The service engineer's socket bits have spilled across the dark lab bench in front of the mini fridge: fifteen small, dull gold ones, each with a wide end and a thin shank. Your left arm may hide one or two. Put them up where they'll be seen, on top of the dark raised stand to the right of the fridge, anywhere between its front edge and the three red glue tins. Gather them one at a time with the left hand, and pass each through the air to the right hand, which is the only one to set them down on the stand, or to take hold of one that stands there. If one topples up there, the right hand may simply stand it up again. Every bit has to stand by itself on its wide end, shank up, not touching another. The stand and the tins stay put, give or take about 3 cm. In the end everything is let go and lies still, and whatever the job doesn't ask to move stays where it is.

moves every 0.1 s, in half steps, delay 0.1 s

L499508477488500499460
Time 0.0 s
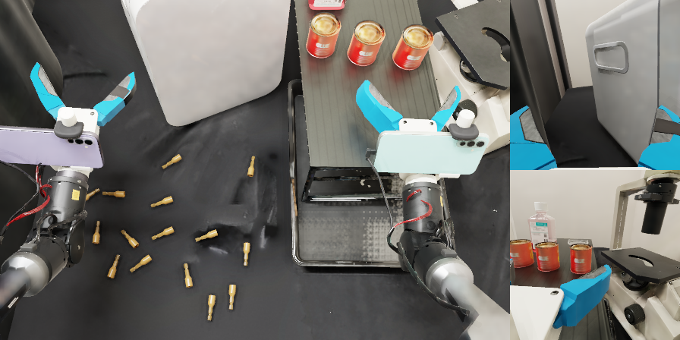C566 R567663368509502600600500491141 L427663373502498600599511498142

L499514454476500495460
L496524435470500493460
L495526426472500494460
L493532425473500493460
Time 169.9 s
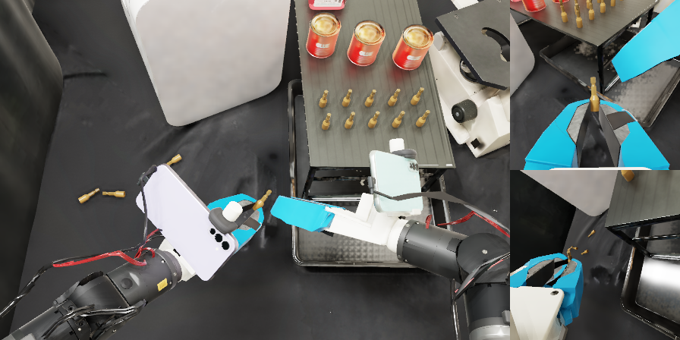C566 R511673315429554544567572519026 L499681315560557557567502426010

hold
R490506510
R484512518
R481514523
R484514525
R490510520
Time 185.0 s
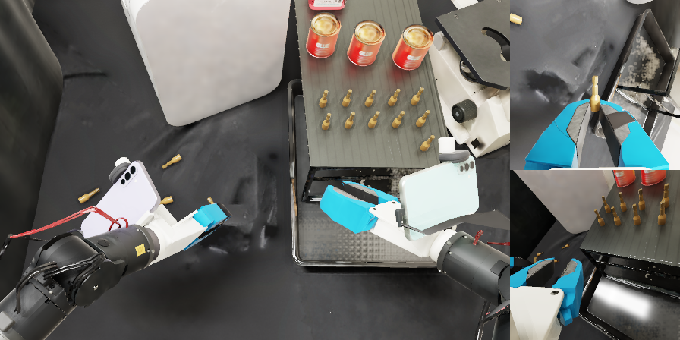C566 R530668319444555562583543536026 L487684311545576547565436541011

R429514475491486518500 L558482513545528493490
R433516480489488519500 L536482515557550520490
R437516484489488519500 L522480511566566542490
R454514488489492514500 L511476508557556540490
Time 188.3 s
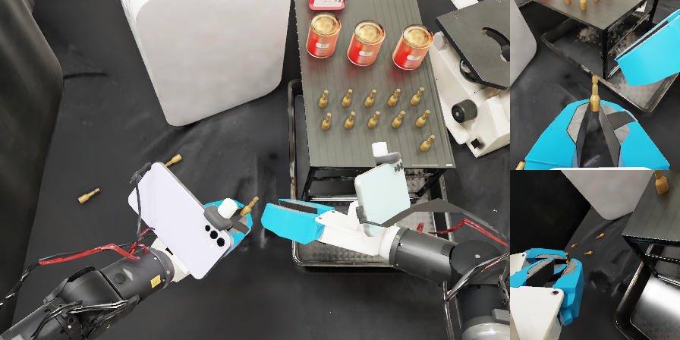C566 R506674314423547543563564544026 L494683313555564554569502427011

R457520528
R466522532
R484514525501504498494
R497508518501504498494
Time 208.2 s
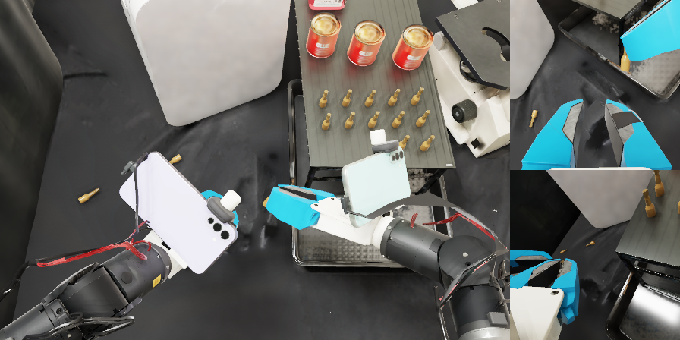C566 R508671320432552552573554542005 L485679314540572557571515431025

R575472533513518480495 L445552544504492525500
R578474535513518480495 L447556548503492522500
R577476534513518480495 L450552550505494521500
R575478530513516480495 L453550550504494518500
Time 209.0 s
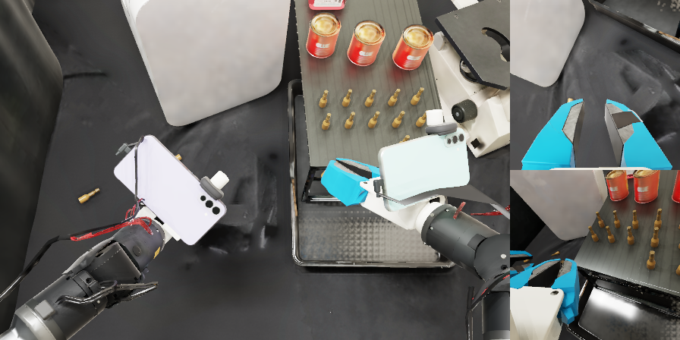C566 R532665330454558567589533533005 L470691330521574564571533438025

R581488542513518475495 L458556546505494521500
R578490543513518475495 L461556546503494520500
R557492534510514480495 L470542530501496516500
R551498532510514480495 L474538525502496514500
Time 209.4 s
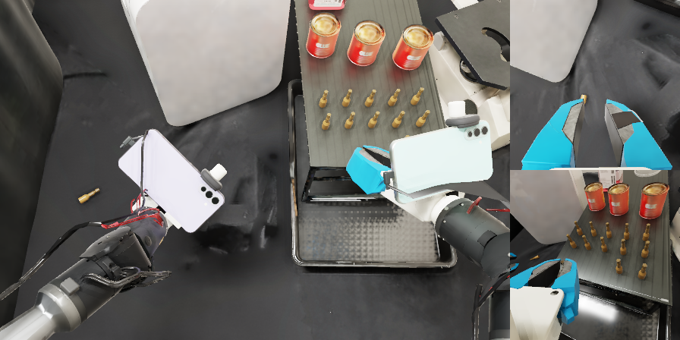C566 R543664335467559574594520527005 L464698337512574566569541441025

R543500532510514480495 L476538522502496514500
R541500533509514482495 L476540522501496516500
R536502529507514483495 L477536518499496514500
R526504519506510489495 L480528510499496512500
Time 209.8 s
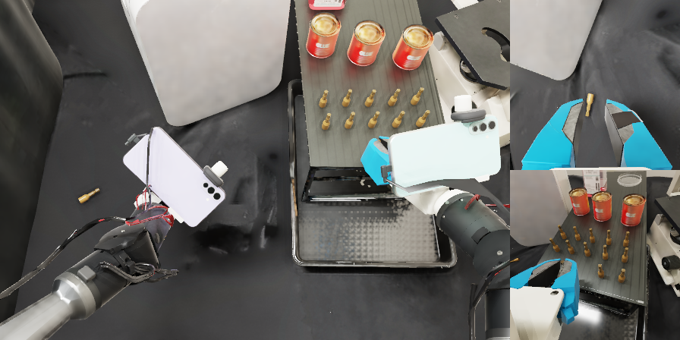C566 R549664339478559578597510521005 L462702341507573568568546443025

R518504516504508491495 L484524508500496510500
R512506514506508492495 L484524508499496512500
R509506514506508492495 L482526507500496513500
R511506516506508489495 L481526506499496514500
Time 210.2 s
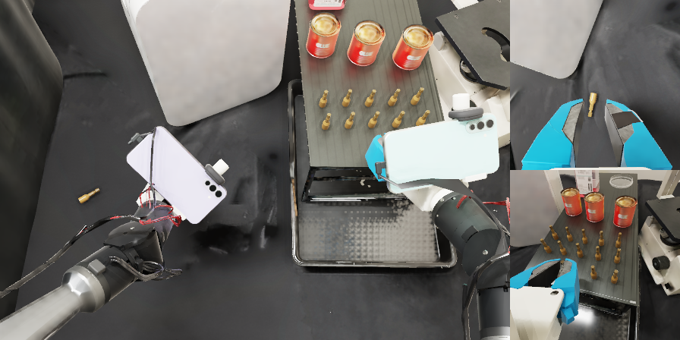C566 R551665341483559579598505517005 L461705343504573569568549445025

R510502517506508489495 L481524506501496516500
R511500516507506490495 L481524506499496514500
R508498513505504494495 L480518503499496512500
R506498509505502496495 L483512500500496510500
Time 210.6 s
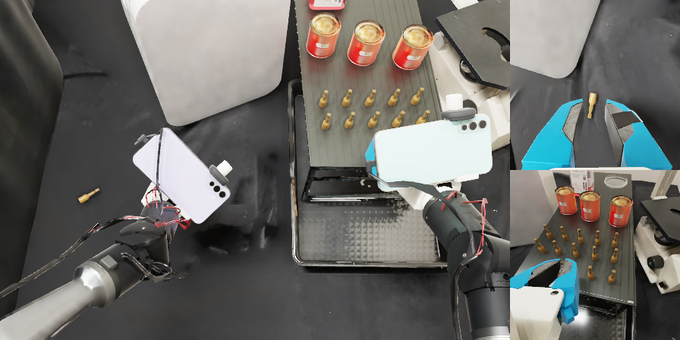C566 R552666342489558580599500514005 L460707344501572569566551445025

R504496508 L484508501500496507500
R503494510 L486508499498496509500
R501494508 L484508498498498509500
R501494506 L484508498498498509500
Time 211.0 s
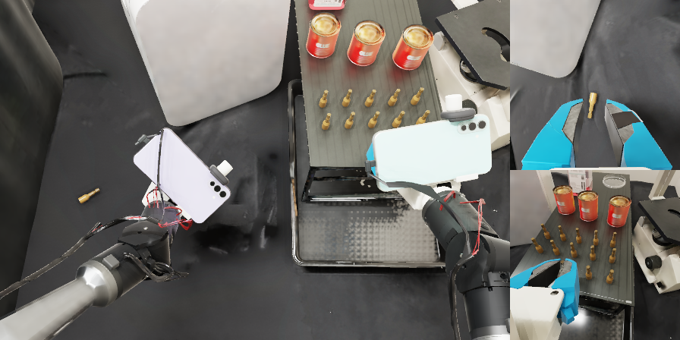C566 R553666342490558581599500513005 L460707345500572569566552446025

R500498503 L488506499500498507500
L493504500
hold
hold
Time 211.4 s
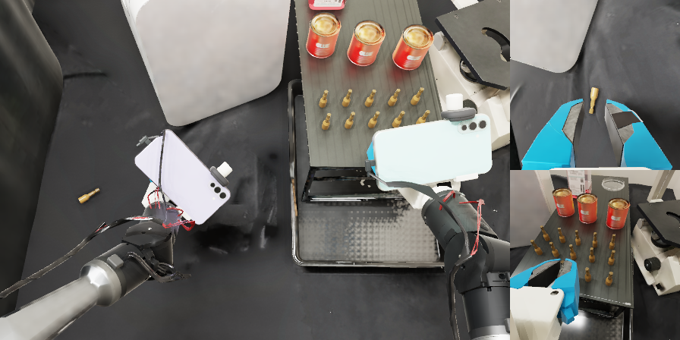C566 R553666343490557582599499513005 L458708344497573569565554446025

hold
hold
R500504500 L503506517488500503500
R499508502 L503516532474500508500
R499510502 L501526538463502513500
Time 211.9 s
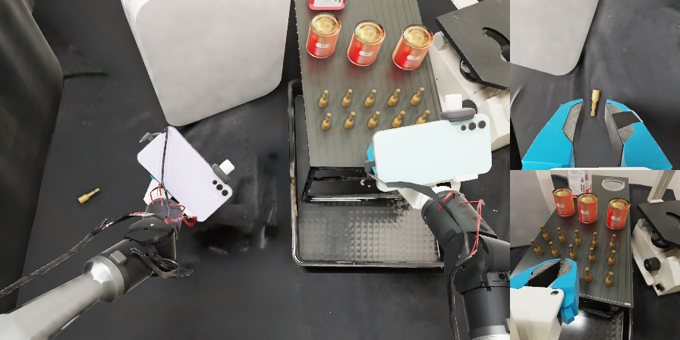C566 R553666343490557582599499513005 L459708346496574567564554445025

R499510502 L494534528460500510500
R500508500 L493530512470500507500
R500508500 L492528507472500507500
R499508502 L494526505475500507500
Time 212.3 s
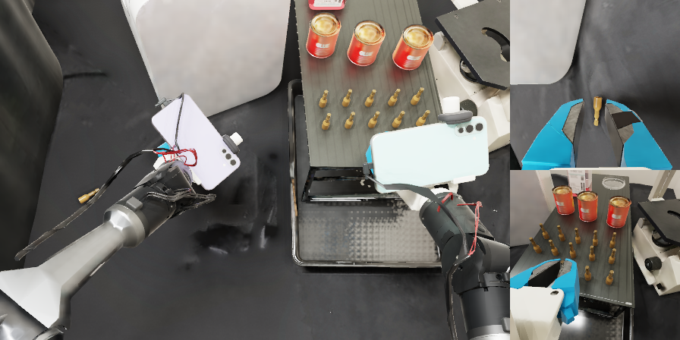C566 R553668343490557582599499513005 L459712352491585553561547435025

R500508500 L494522508476500505500
R500506500 L494520505480500503500
R499506502 L495520504482498501500
R499504502 L495520504482498501500
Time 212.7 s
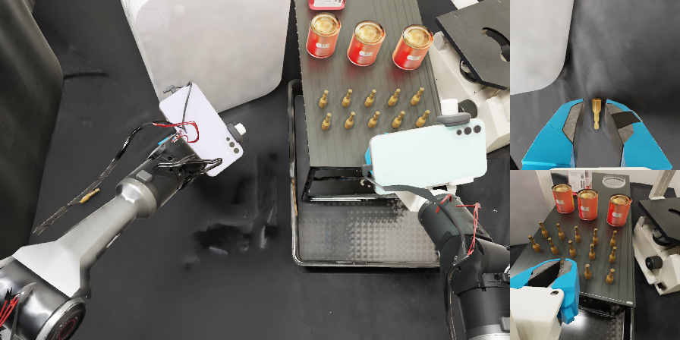C566 R553669343490557582599499513005 L458715353488590542558541430025

R499504502 L496520502482498501500
R500504500 L494516501484498501500
L497510498490498500500
L498506496
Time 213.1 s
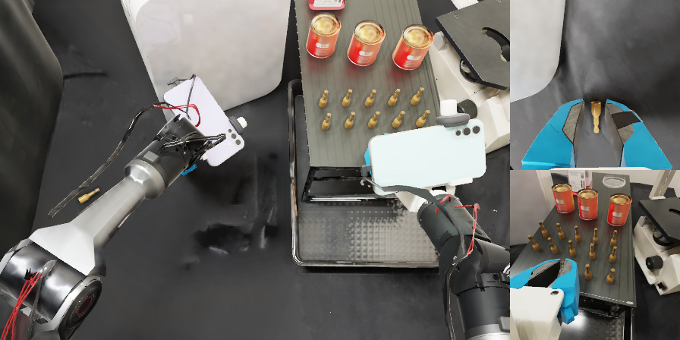C566 R553669343490557582599499513005 L458717354486593534558536427025

L498504496
hold
hold
hold
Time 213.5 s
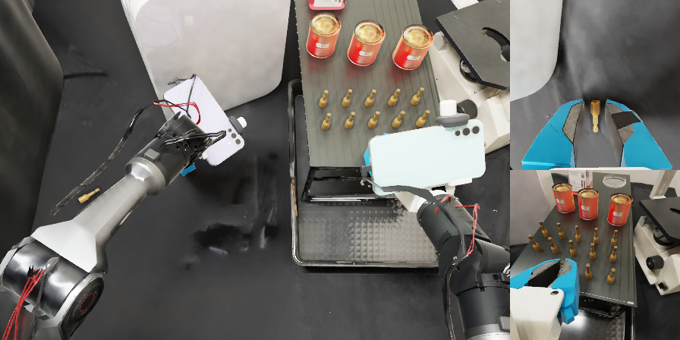C566 R552669343490557582599499513005 L458718354485593533558535427025

hold
hold
hold
hold
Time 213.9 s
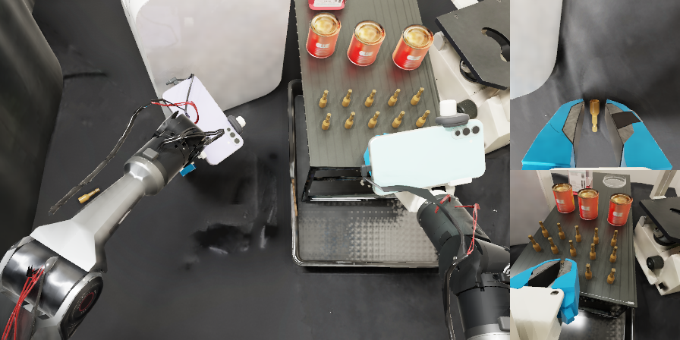C566 R552669343490557582599499513005 L457718354486593533559534427025

R500500500498500499514 L500502503500500500486
R500500500498500499514 L499506504500500500486
R500500500500500500510 L499506504500500500487
L500506503500500500494
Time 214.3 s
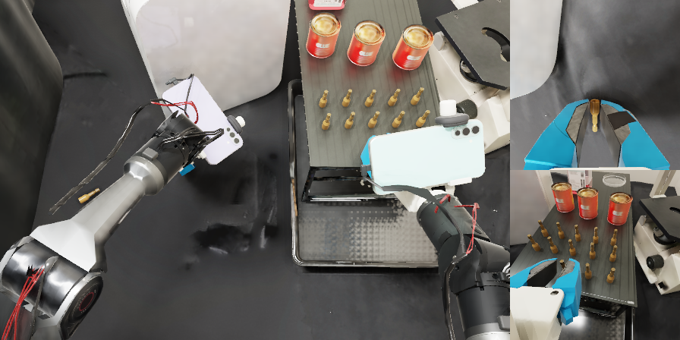C566 R553670343490557581599499513017 L457718354486594532559534427011

L502504504
L502504504
L502504504
R502484484 L504484498
R504470468 L506464495
R499474457495496506500 L511450486504494488491
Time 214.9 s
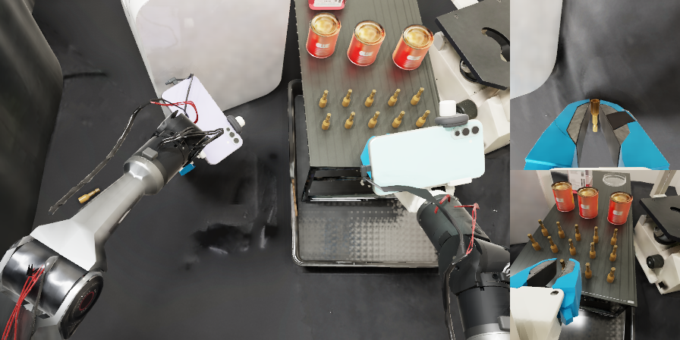C566 R552670342490557581599499513018 L457718354486594532559534427010

R501480456492494511500 L514440478511486476491
R489482462493488517509 L526432465513480465491
R475478464496484519509 L532430457514476461491
R473478475499486514500 L530446470513482470491
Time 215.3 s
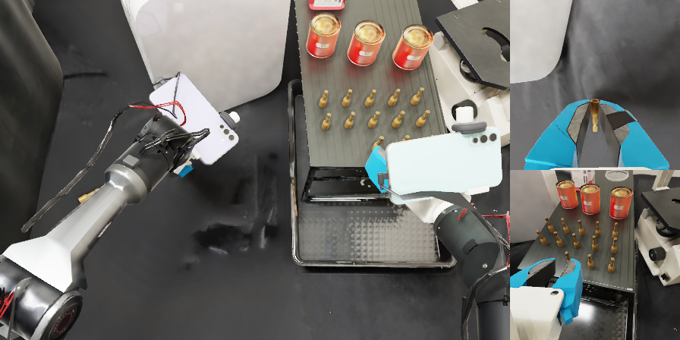C566 R553667336484560578599506516024 L459710349494594534568529432010

R471482476500488513500 L533446465510484470491
R472488477499490512500 L539446457510486470491
R473490475497490510500 L542446454509486472491
R469492475497490510500 L550444450507486470491
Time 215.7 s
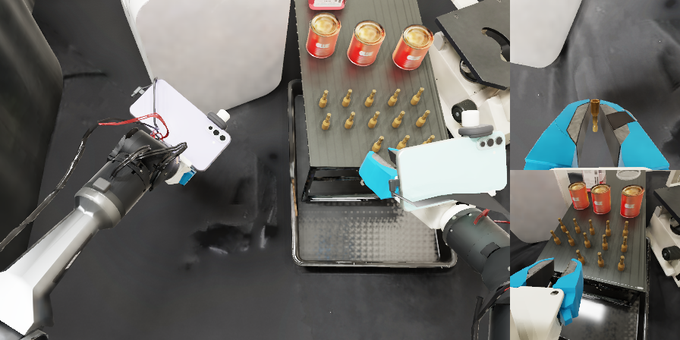C566 R549666333475559576597514521026 L463703342504592538578521441010

R466490472498490513500 L555442446508486469491
R469488477499492512500 L546452454507488473491
R466492475499490512500 L548450451506488472491
R463496473496490512500 L551450448504486471491
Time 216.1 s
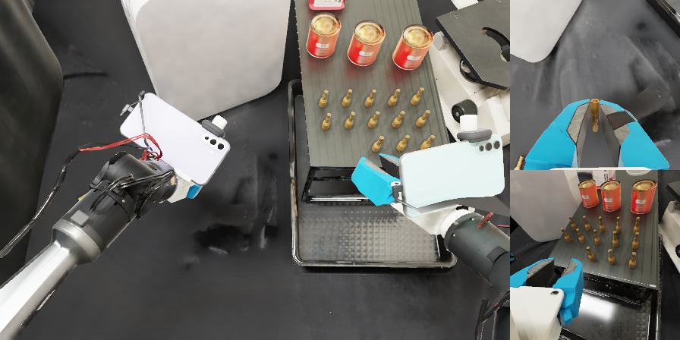C566 R545665330468559574595520525026 L469696334513590542584512447010

R471498476497492510500 L540460460505490476491
R466502475494492511500 L541460461505490476491
R463504473496490512500 L545458456505490474491
R455506469495490514500 L551454448504488468491
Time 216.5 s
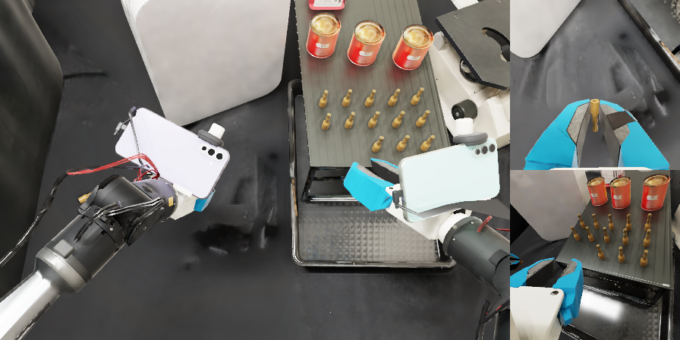C566 R542665328462558572593525528026 L475691327521587544588503453010

R452506467494490515500 L555452446503486465491
R451506469494490515500 L558454446502486464491
R451506469494488515500 L559456447501484461491
R448506469494488515500 L561460451499484457491
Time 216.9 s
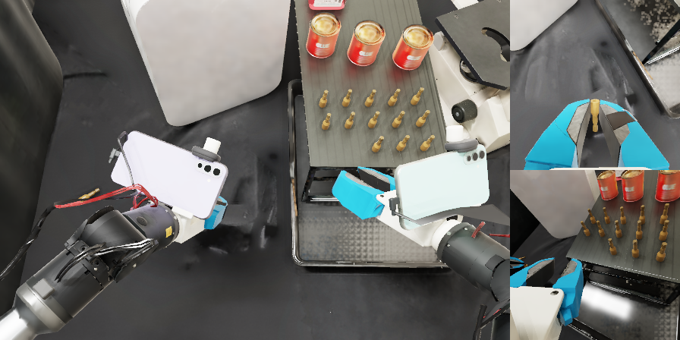C566 R536666325456558569590532531026 L482686318531583547591489460010

R447504468494488515500 L562464456498482452491
R445506470494488515500 L559476474497482450491
R445506470494488515500 L555486486496482448491
R447506471492488514500 L540486497475454439491
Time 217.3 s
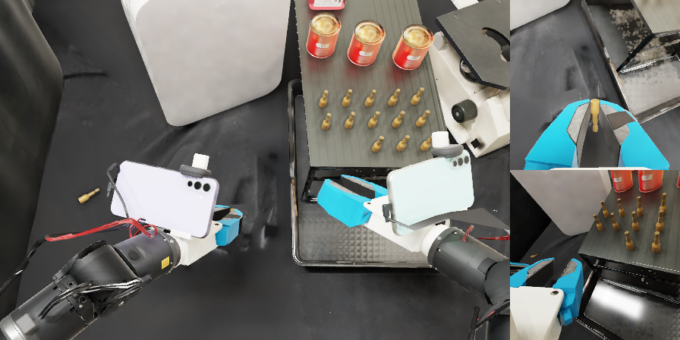C566 R530667322449557565586538534026 L490684312544576549590468469010

R447506471491490516500 L526482499454428428491
R447508471491490516500 L514478505437406421491
R447510471490490517500 L509478504431400419491
R449510475490488517500 L508480503428398419491
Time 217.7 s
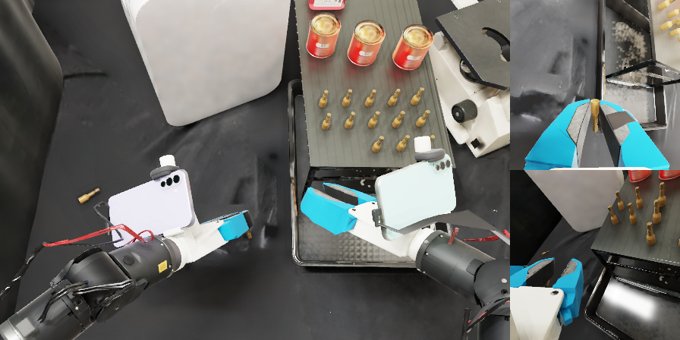C566 R522669319442555560581544537026 L494684311549572549577437515010

R449510478490488517500 L508480503428398419491
R449512478490488517500 L508482503426398418491
R451516479490488517500 L506482502431402422491
R463512483490490513500 L506482502451428442491
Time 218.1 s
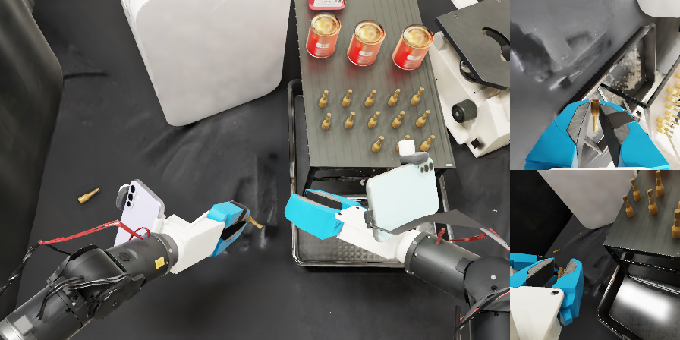C566 R516670316435553555576552540026 L495683312549572549523435572010

R468510486492490511500 L508478503460438450491
R470510487492492511500 L508478506466446455491
R471510486492492511500 L508478506468450456491
R471510486492492511500 L506478505471454459491
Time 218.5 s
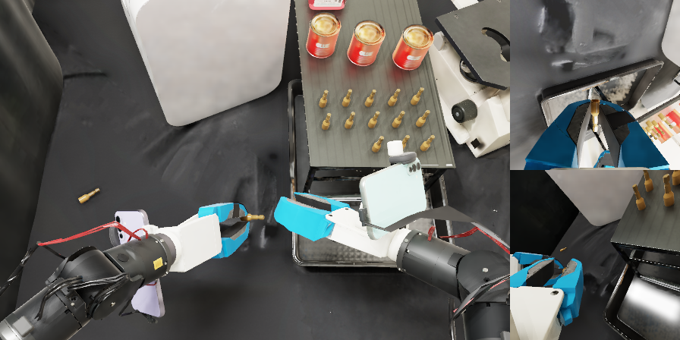C566 R512671316431551551572556541026 L495683312548573549479456587010

R478506486494492508500 L506478505481468471491
R477506488494492508500 L506478505475458464491
R475506487493492510500 L508478506466446455491
R474508485492490511500 L506478505459438447491
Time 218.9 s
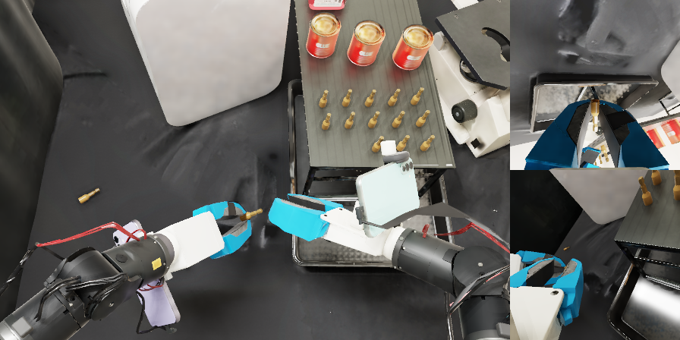C566 R509672316429550549569559541026 L494683313548573549453475585010

R479506485493492510500 L506478505473456463491
R484504485494494508500 L506478505489476477491
R486502485495496506500 L508476506500490487491
R488502486495496504500 L506478505503496492491
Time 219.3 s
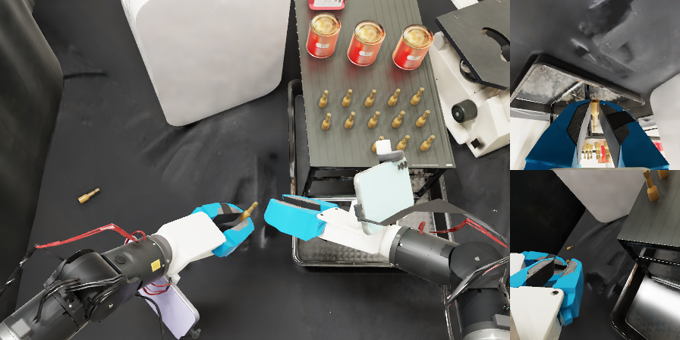C566 R508673316426549547567561542026 L494683313548573549431497573010

R490502487495496504500 L508478506505500494491
R490502487495496504500 L509478504506500495491
R493502490495498504500 L506480505505500496491
R493502492 L505486504
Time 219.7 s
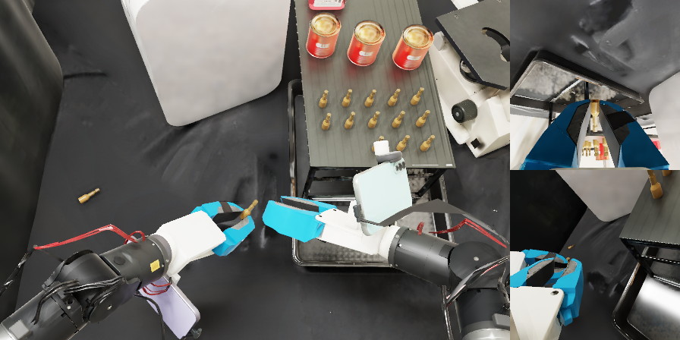C566 R507673315425549546566562542026 L494682314549572550431497572010

R496502495 L503492502
L503492502
L502494501
L502496501
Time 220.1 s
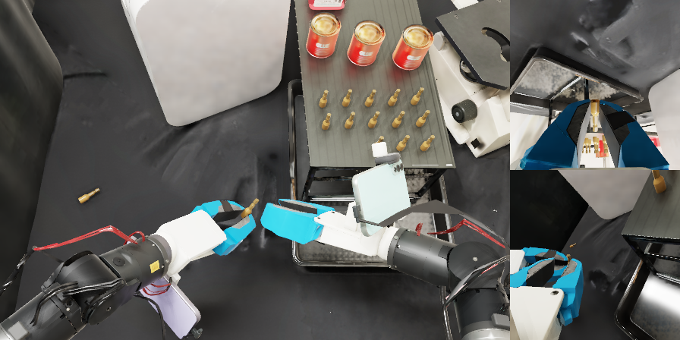C566 R506674314425549545565563541026 L494681314549571550431497572010

hold
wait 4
R482508511
R463518523
R460524527
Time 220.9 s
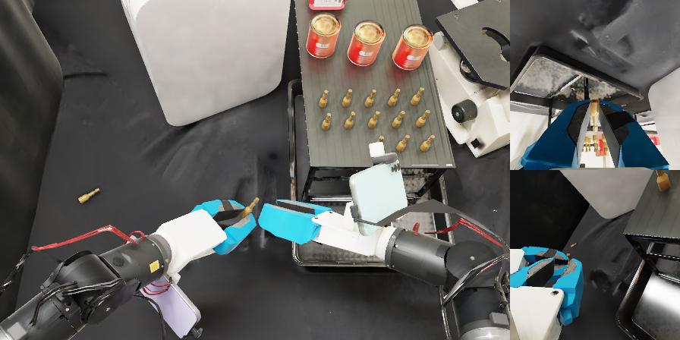C566 R504674314424548543565564541026 L495681314550571550431497572010

R469524532
R485514524504502498494
R495506516504502498494
R501502508
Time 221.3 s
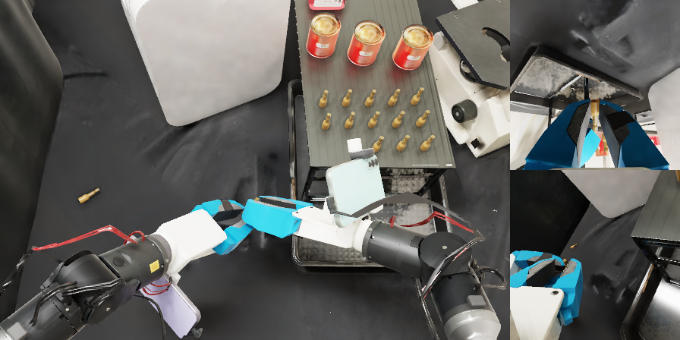C566 R498677317424548543564565541022 L495681314550571550431497572010

R504502508
R504502508
R505502506
R504502505504500498494
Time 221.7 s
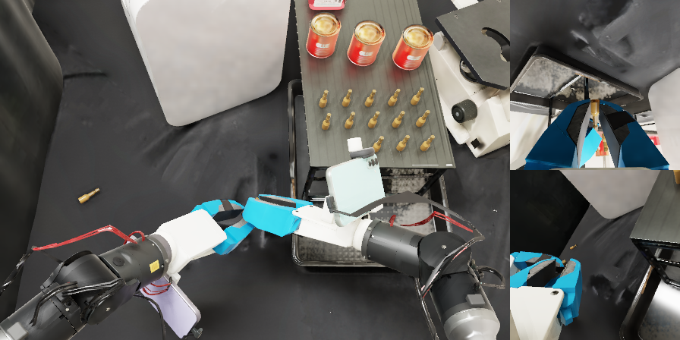C566 R499677317424548544564565541021 L495681314550571550431497572010

R502502504503500500494
hold
hold
hold
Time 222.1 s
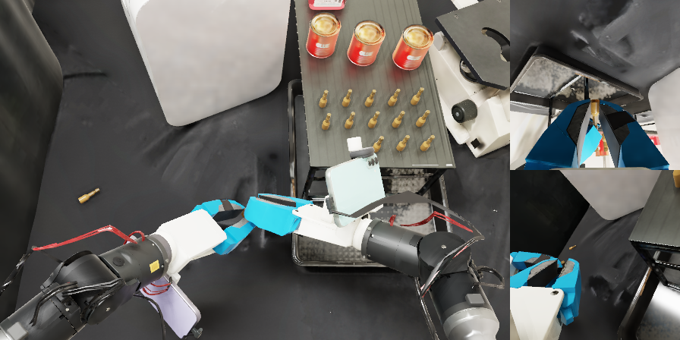C566 R499677318424548544565564542015 L495681314550571550431497572010

hold
R500500500500500500484
R500500500500500500484
R500500500500500500495
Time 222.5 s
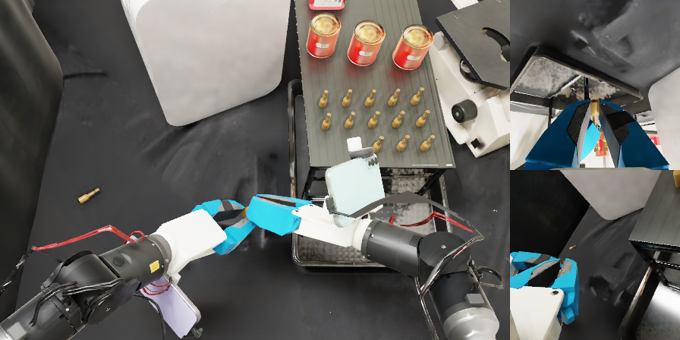C566 R499677318424548544565564542005 L495681314550571550431497572010

R500500500500500500495
R500500500498500499495
L500500500500500500517
L500500500500500500517
L500500500500500500513
hold
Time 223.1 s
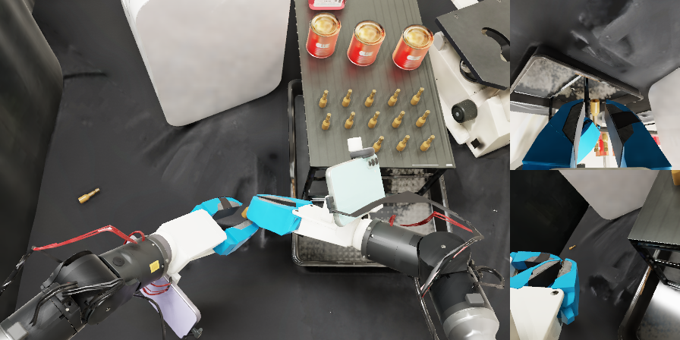C566 R499678318424548544565564541005 L495681314550571550431497572025

hold
hold
hold
R508490499 L490488490
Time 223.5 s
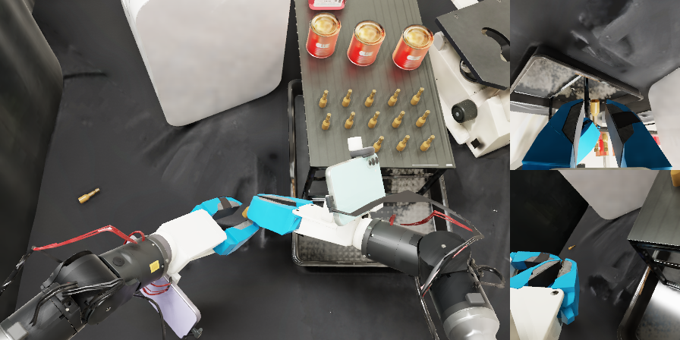C566 R499678318424548544565564541005 L495681314550571550431497572025

R517482497 L481476481
R522476501504504495495 L464476478498498513500
R524472505507508490495 L449488478494494528500
R528468509512510487495 L430506488494492535500
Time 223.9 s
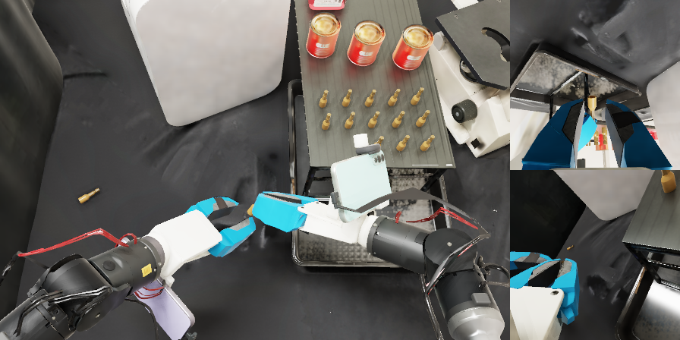C566 R502676319426550545567563540005 L492676312548571551431495572025

R535466516515514484495 L416518495493490537500
R539468519515514484495 L413532500492492534500
R537470520514514485495 L412536502492492531500
R540472520514512485495 L412538507493492530500
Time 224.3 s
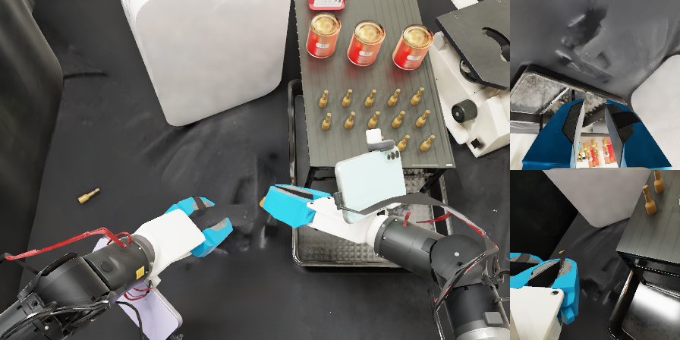C566 R507672321433553552574555539005 L482676312534579552430485569025

R542474521511512486495 L411538509493494527500
R542476521511512486495 L413538510493494527500
R543476522512512487495 L414540509492496524500
R547476524512512487495 L415542507492496524500
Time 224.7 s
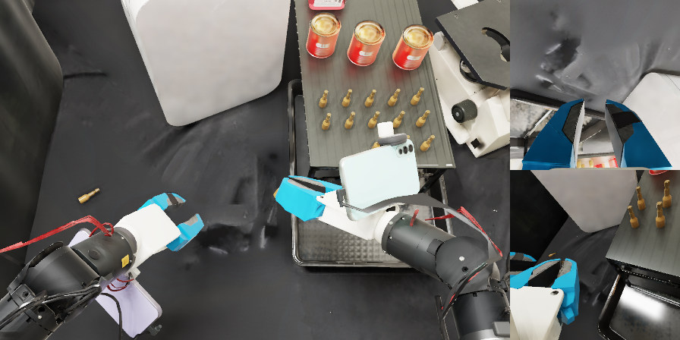C566 R512669323440556558580547538005 L469680315522583552430477567025

R548476526512512487495 L415546507491496526500
R548478526512512487495 L416550503489496524500
R549478524512512484495 L415552504488494523500
R549478524512512484495 L415556504488496523500
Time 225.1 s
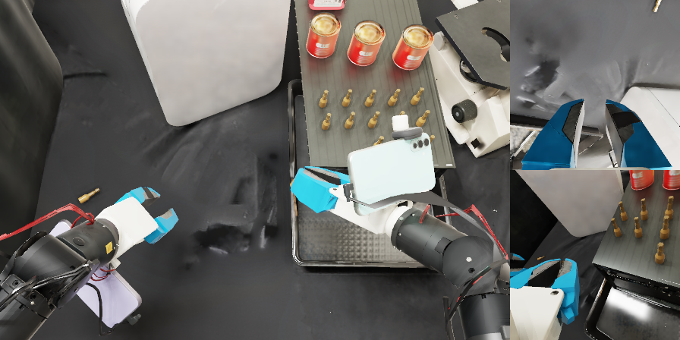C566 R519667327447558563585539535005 L458683318513585552431470566025

R551478525514514485495 L416556503488496523500
R550480527512514487495 L418556504488496523500
R550480530512514487495 L420552508489496524500
R550480530512514484495 L423550510491496523500
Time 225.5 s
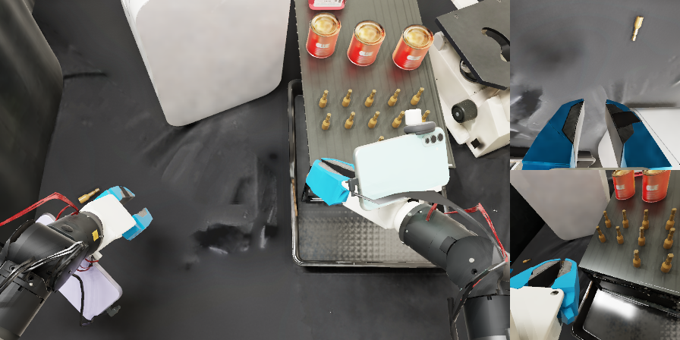C566 R526666330456559567590531532005 L446689320502588548433465565025

R550482530512514484495 L423548513491496523500
R550486530513514482495 L423550513491496523500
R547486530513512482495 L424550511489496522500
R546492532511514481495 L424552511488496523500
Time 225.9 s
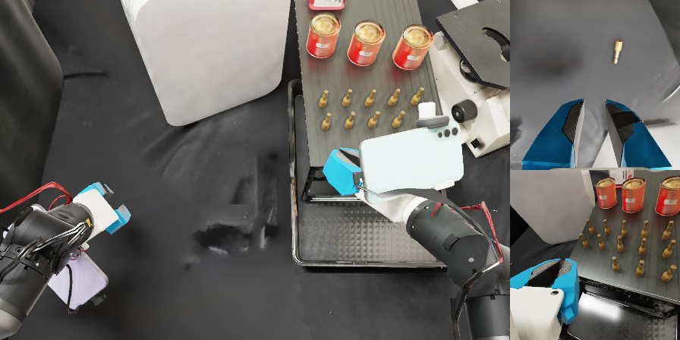C566 R533665334466559573594522527005 L434695324491588546436460565025

R543496532510516480495 L428550509488496523500
R533498527507512483495 L448542504491496518500
R527500525508510486495 L454538501493496517500
R521498523508508486495 L458536499491494516500
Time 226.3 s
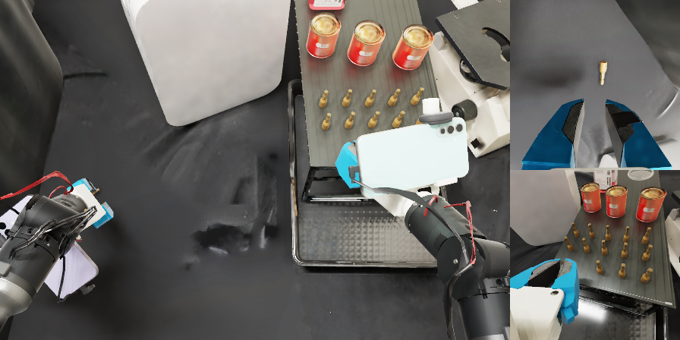C566 R539666338476560576597512521005 L425700327481588543440455566025

R518496523510508487495 L458536499491494516500
R516498519508508489495 L462534497489494514500
R512498514506506492495 L471526496493494510500
R509500512506504492495 L475524494493494510500
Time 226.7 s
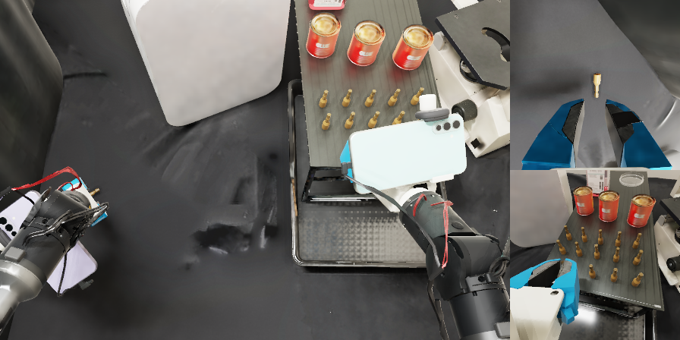C566 R541665340483559579598505517005 L420704328474588540442452566025

R504502511505504494495 L478522496493494512500
R502500511506502492495 L478524496492494514500
R502500511506502492495 L479524495492496514500
R502500511508502493495 L478522493490496513500
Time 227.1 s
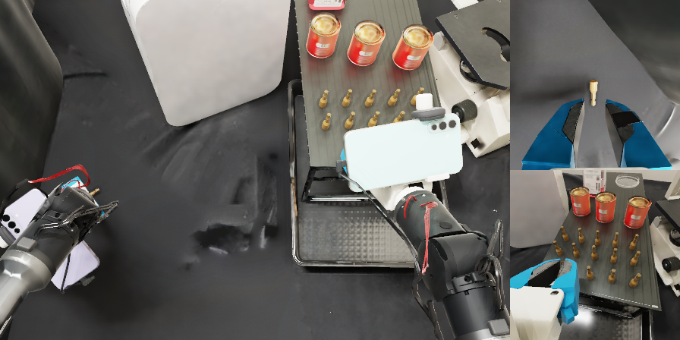C566 R542666341487559580599502515005 L418706329469587539444450566025

R503500510506502495495 L482518491492496511500
R501498508 L486514489494496508500
R499498504 L488510486494496505500
R499496504 L487510483494496505500
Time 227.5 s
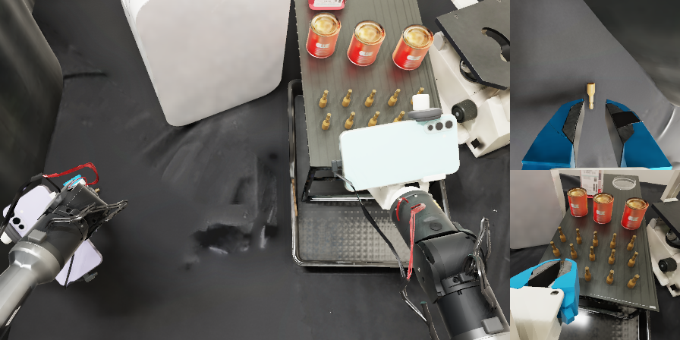C566 R542666342489558581599500513005 L417707331466586538445449566025

R498496503 L487510483494496505500
R498496503 L487510483494496505500
R498498503 L491508486495496504500
L493506490
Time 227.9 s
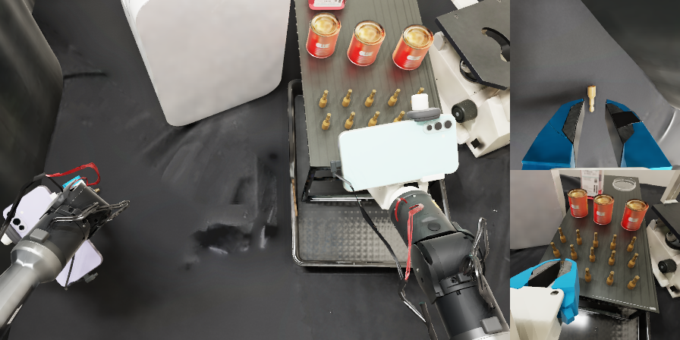C566 R542666342489557581599499513005 L416708330464586537445449566025

L496504495
L498504496
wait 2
R500504500 L495516504
R500510500 L490526507
